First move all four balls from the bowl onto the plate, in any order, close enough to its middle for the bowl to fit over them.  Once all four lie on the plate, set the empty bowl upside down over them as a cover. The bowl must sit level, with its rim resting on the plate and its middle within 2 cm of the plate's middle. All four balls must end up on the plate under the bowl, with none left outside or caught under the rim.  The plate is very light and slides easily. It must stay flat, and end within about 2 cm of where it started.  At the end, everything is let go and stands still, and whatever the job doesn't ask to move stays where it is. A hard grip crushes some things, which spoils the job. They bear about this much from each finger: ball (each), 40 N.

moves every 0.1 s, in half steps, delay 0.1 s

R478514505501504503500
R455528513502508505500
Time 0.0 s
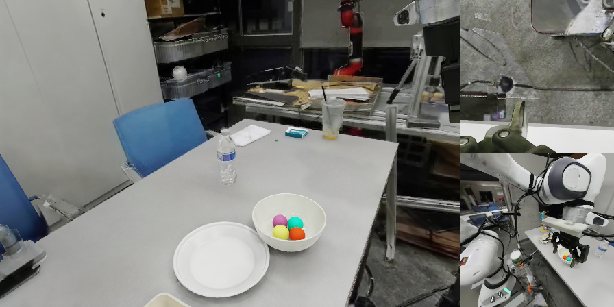C527 R600548368529595492445510417088e645452278

R430542519505512509500
R416552521505516509500
R409554523505516509500
R433538518504514506500
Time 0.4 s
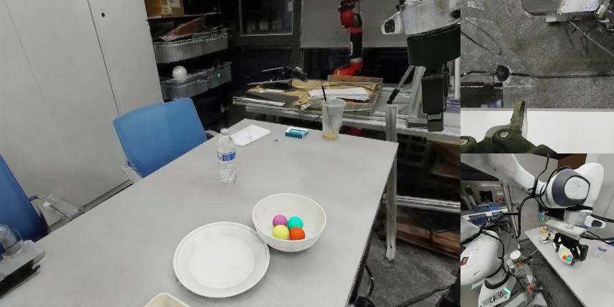C527 R590555370524597493440509420088e641451282

R431536522504514506500
R425534525503516508500
R413540529504518511500
R430530523504514506500
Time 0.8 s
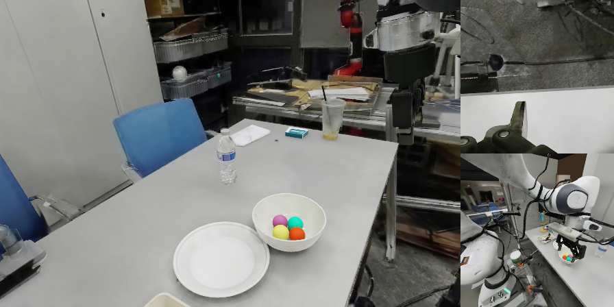C527 R582560372521598494436508423088e636451287

R429534525504514506500
R423538525503516508500
R413544529505518509500
R430534523504514506500
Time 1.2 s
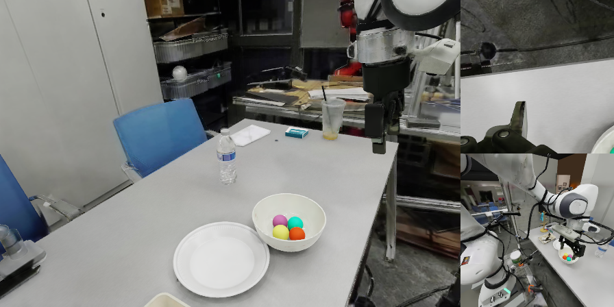C527 R571566375516599495431507428088e629451293

R428536524504514506500
R422538526503516508500
R413544529504518511500
R430534523503514508500
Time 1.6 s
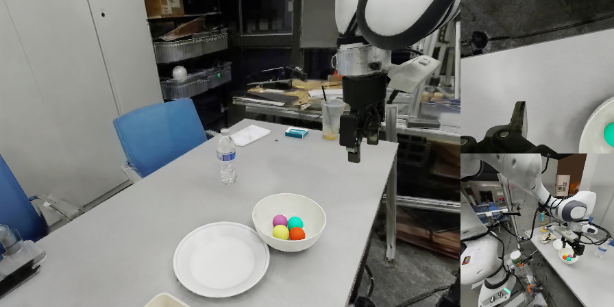C527 R562572378512599496427506432088e622452298

R428538524504514506500
R422540526503516508500
R411544528505518509500
R428536523504514506500
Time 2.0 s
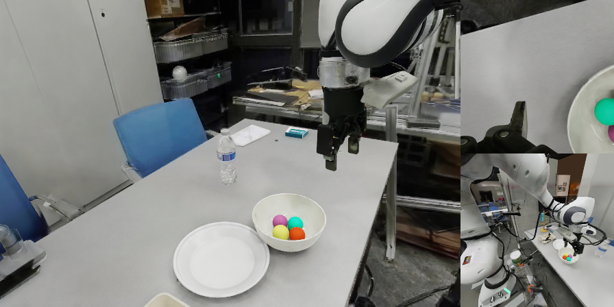C527 R554577380508600497424504436088e617453302

R430538523502514505500
R433536522501514507500
R433534522503514508500
R437530522503512508500
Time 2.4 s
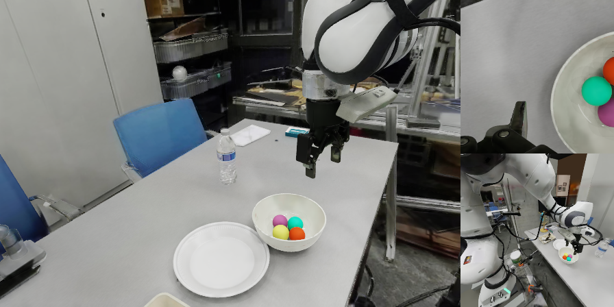C527 R545583382505600498420503440088e610456307

R446526517502510505500
R454520514502510505500
R460516515500510504500
R464514512501508503500
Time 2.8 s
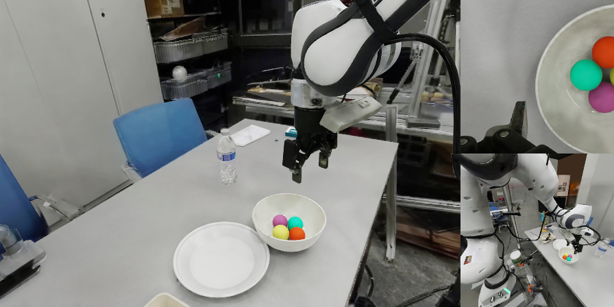C527 R538587384502600499418501443088e605458310

R466512511501508503500
R467512509501508503500
R467512509500508504500
R470512508500508504500
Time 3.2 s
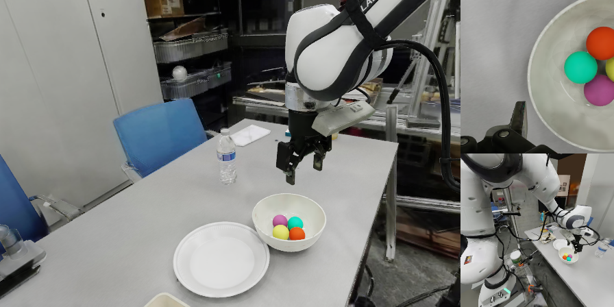C527 R536588385502600499417501444088e603460311

R476508509501506503500
R481506507
R484504506
R485502504
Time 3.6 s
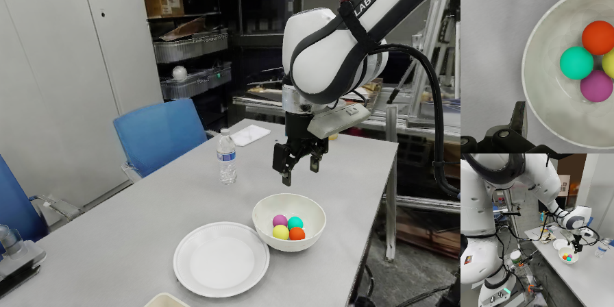C527 R534589386501600499417501445088e602460312

R487502505
R487500505
R488502503
R490502502
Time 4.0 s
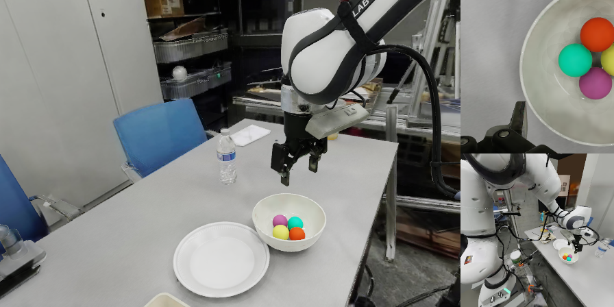C527 R533589386501600500416501446088e602461312

R496502500
hold
hold
hold
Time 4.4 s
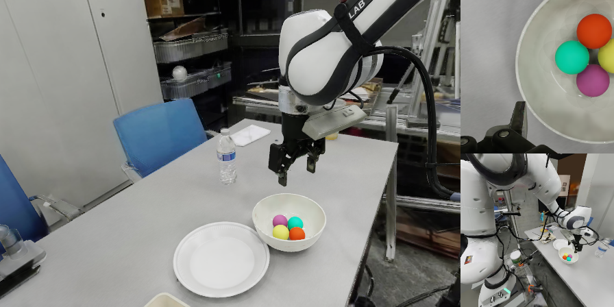C527 R532590386500600500416500446088e601461313

hold
R488518503500500500488
R474536508500500500488
R460556511500500500477
R452570514500500500486
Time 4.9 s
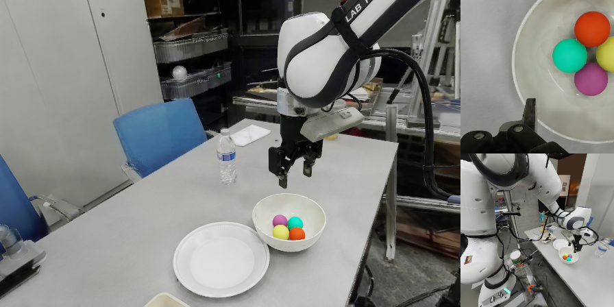C527 R530593387500600500415500447074e599463314

R454586514500500500480
R460594515500500500491
R473572512500500500493
R484570510
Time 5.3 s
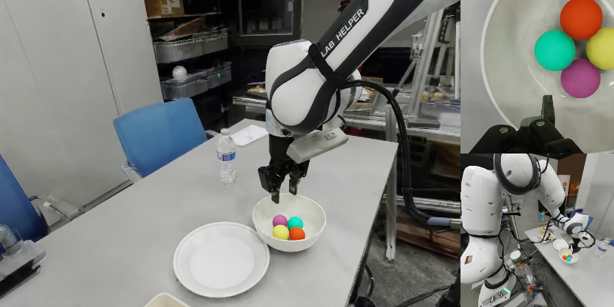C527 R525603388500600500415500447054e592468319

R490564507
R495560506
R497556503
R497546503
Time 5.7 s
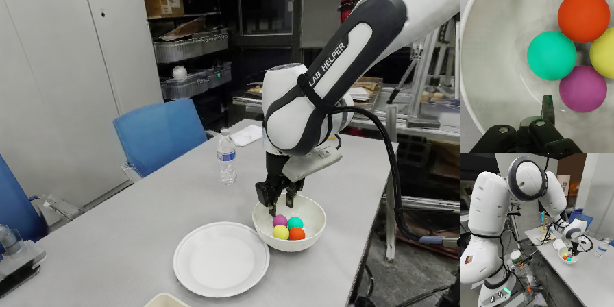C527 R524614388500600500415500447054e587474323

R497538503
R498530504
R498526504
R498522504
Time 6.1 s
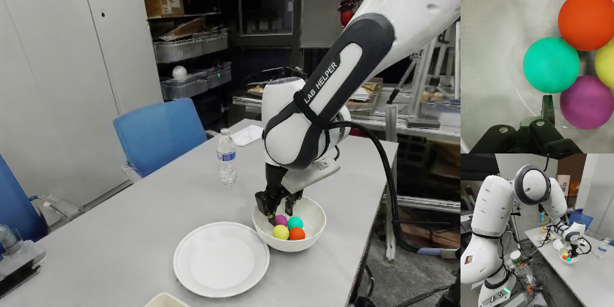C527 R524619388500600500415500447054e585477324

R498522504
R498520504
R501520503
R501514503
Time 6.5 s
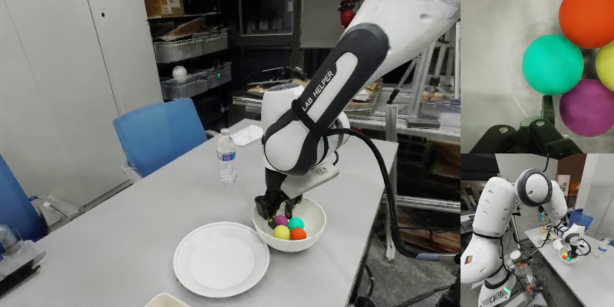C527 R523622388500600500415500447054e584478325

R501510503
R501504503
hold
hold
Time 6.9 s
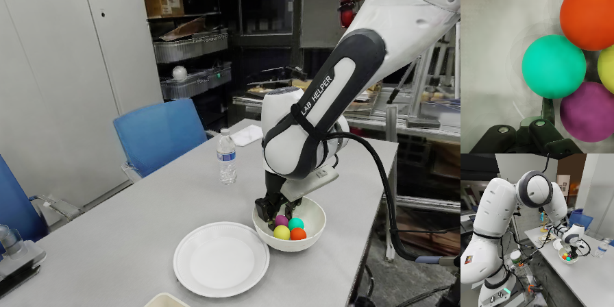C527 R523623388500600500415500447054e583479326

hold
R501500503498498499464
R501500503498498499464
R501502503498498499468
R502502501498498499478
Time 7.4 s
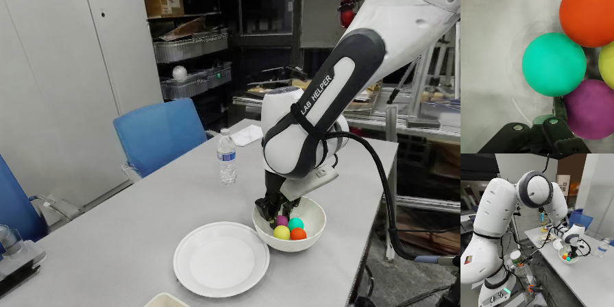C527 R523623389500600500415500447037e583479326

R503502499498498499486
R503502499498498499486
R503502499499498497486
hold
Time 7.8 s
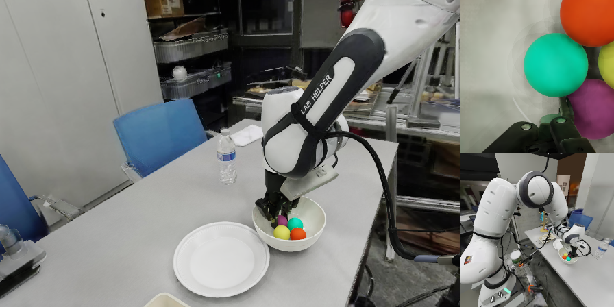C527 R523624389500600500415500447033e583479326

hold
hold
hold
R503472499
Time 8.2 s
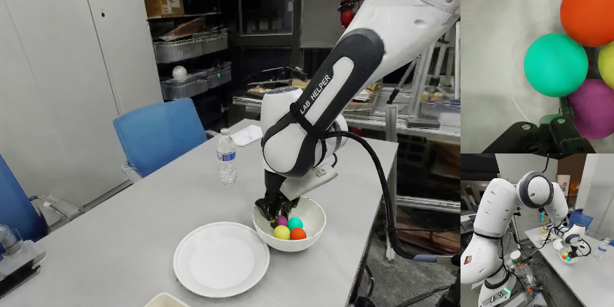C527 R523624389500600500415500447033e584479326

R503444499
R503398499
R505356498
R503328493
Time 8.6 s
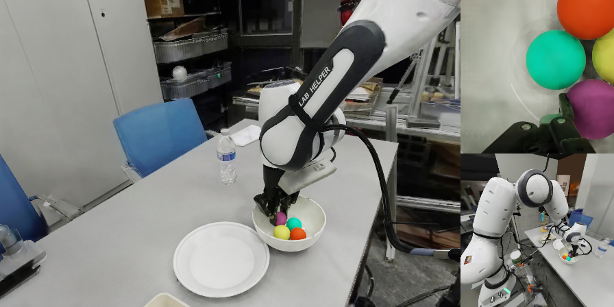C527 R522616390500600498415499447033e586476324

R500318485504496500490
R480358467504490500490
R459402451504486500490
R444442440503482499490
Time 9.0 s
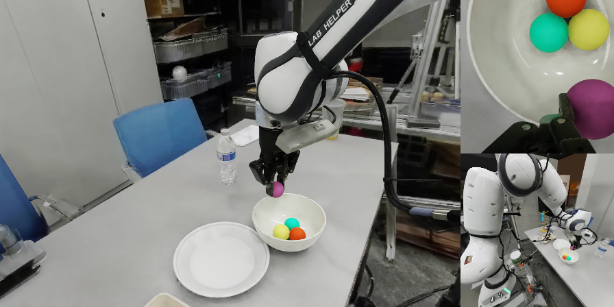C527 R518594388499600499418498443033e592468318

R432470437503480497490
R428482441503478497490
R423484446503478497490
R441488465503484497490
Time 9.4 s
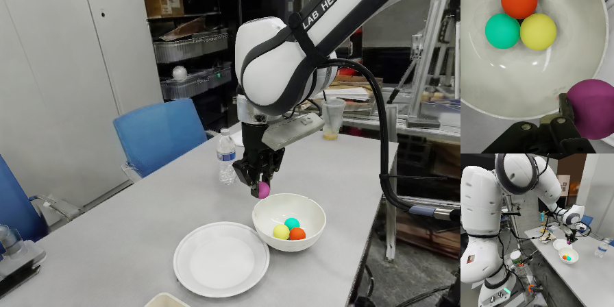C527 R507591377499600498424498435033e591467315

R440490467503484497490
R436492467503482497490
R426490460503480499490
R438492468504482500490
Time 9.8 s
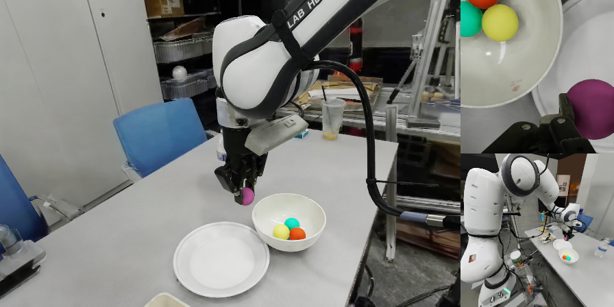C527 R500590372500600498429498429033e588469314

R438492468504482500490
R441492469505482498490
R441492469503484497490
R445492471503486497490
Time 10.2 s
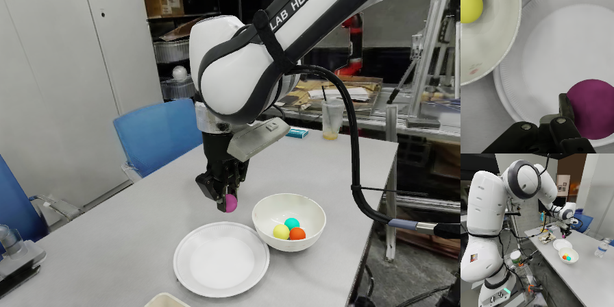C527 R490589365500600498437498423033e584471313

R454492479503488499490
R463492485504490500490
R469494491504492500490
R474494490505492498490
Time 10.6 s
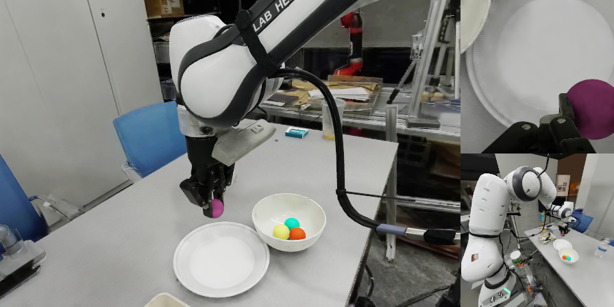C527 R484589362499600498441498420033e581473313

R476494489505492498490
R478492490505494498490
R478492490504494500490
R478492490503494499490
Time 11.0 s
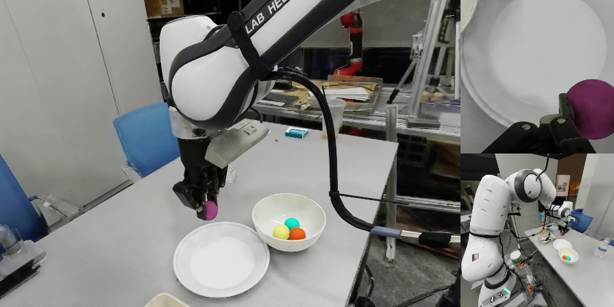C527 R481589360500600498443498418033e580475313

R484494493503494499490
R488494497
R492494499
R494494499
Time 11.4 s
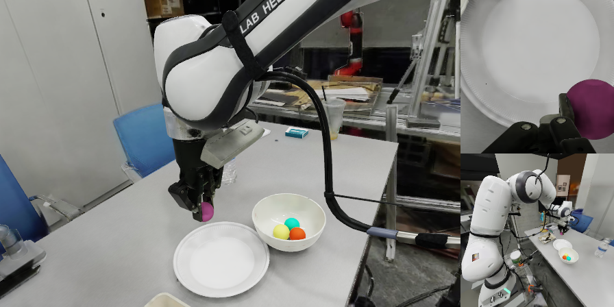C527 R480589360500600498444498417033e579475313

R495494498
R496494498
R496494498
R498496499
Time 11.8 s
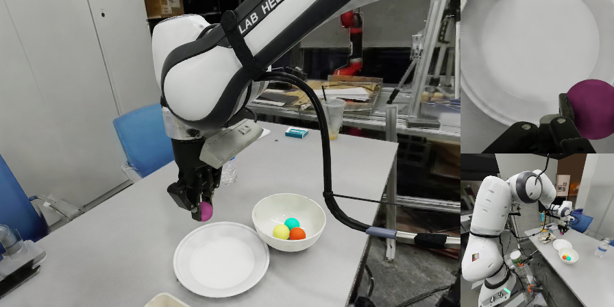C527 R479588359500600499445499416033e579475313

hold
hold
hold
hold
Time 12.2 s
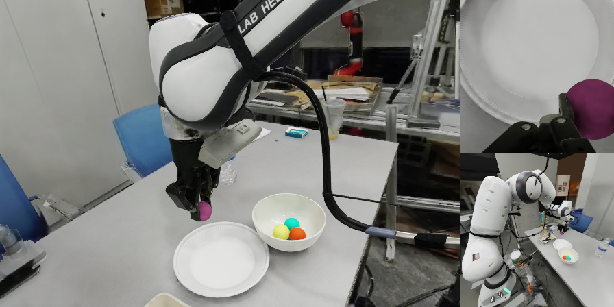C527 R479588359500600499446499416033e578476313

R504520500
R507542499
R510570498
R512592497
R510590498
R505594498
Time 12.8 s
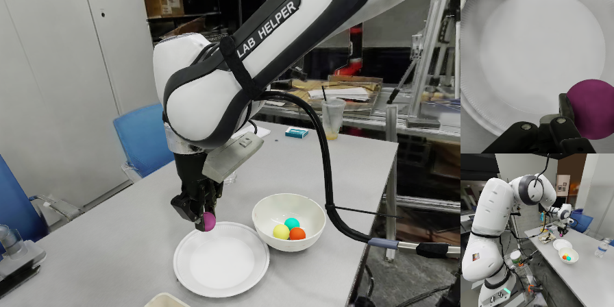C527 R481598359502600498446500416033e576479314

R503594499505502504490
R501586498505502504490
R500580500504502506490
R498570499502502505490
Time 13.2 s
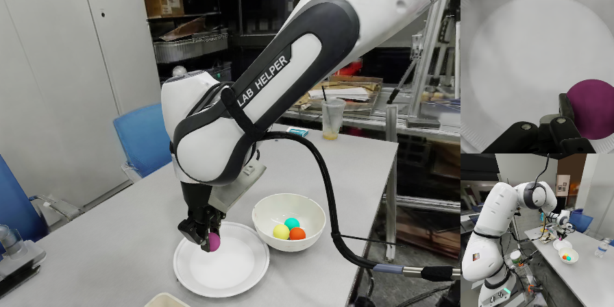C527 R482611359503600499446500416033e572484316

R499560502502502505490
R497550503502502505490
R494540504502502505490
R494534504504502506490
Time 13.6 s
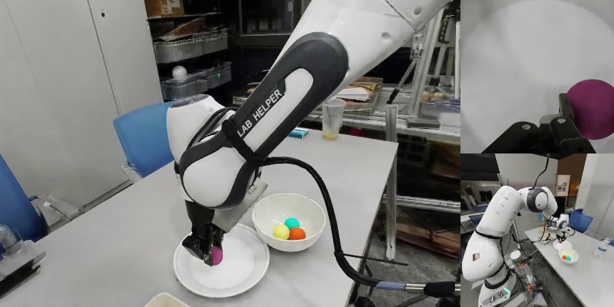C527 R482619358503600499446500416033e570487317

R491528505504502506490
R491524505504502506490
R491524505502502505490
R491524505502502505490
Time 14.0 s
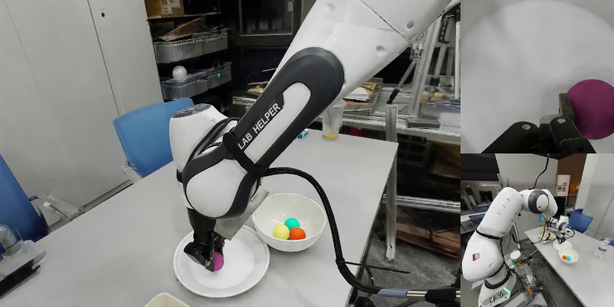C527 R483623358502600499446500416033e569489317

R491524505502502505490
R489518504502502505490
R489512506502502505490
R489508506504502506490
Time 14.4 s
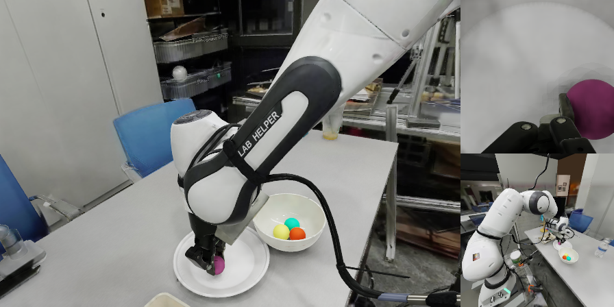C527 R483625358503600498446500416033e568490318

R489504506504502506490
R491504505502502505490
R491504505502502505490
R494506504
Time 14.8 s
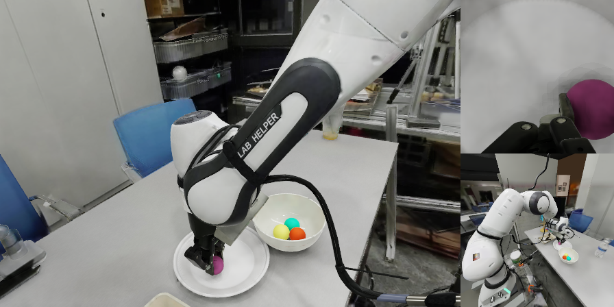C527 R482625358501600499445500416033e568491318

R497504503
hold
hold
hold
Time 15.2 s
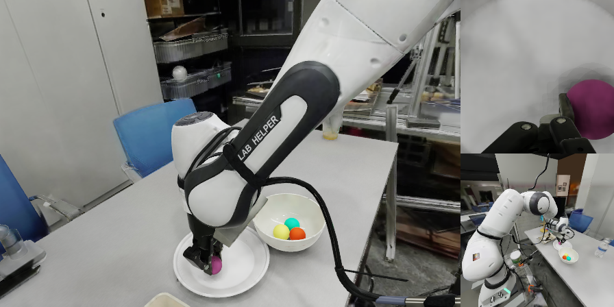C527 R481626359500600500445500416033e568491318

hold
R503502499
R503502497
R503502497
R503502497
R503502497
R503502497
R503500497
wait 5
R503500497500500500519
R503500499500502500519
R503500499500502500519
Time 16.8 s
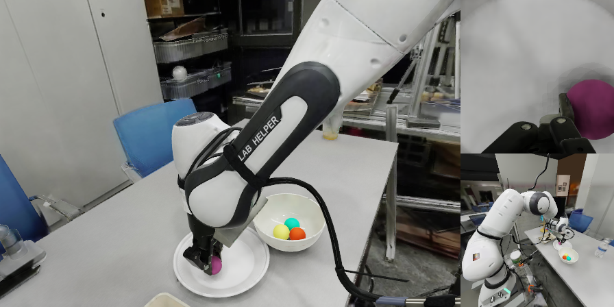C527 R482626359500600500445500417042e568491318

R497496501500500500509
R494492504
R492490503
R492490503
R494490504
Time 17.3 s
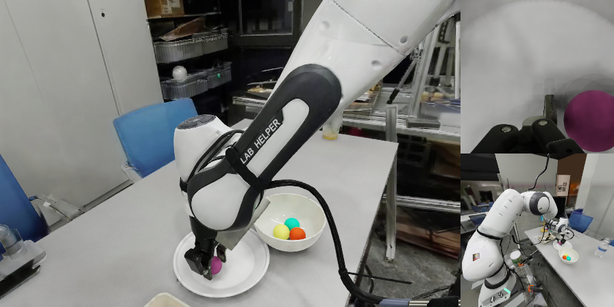C527 R482627358500600500445500417052e568491318

R494492504
R497496501
hold
R503474499
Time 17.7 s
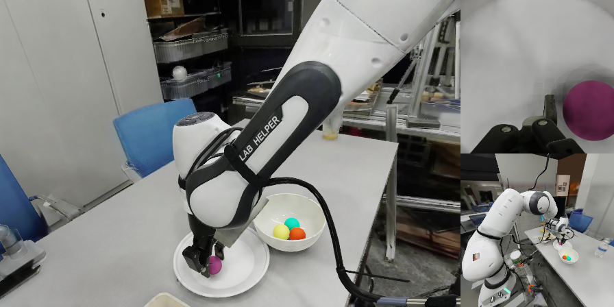C527 R481626359499600500445500417052e569490318

R503448499
R503406499
R508374497
R524360500499502497500
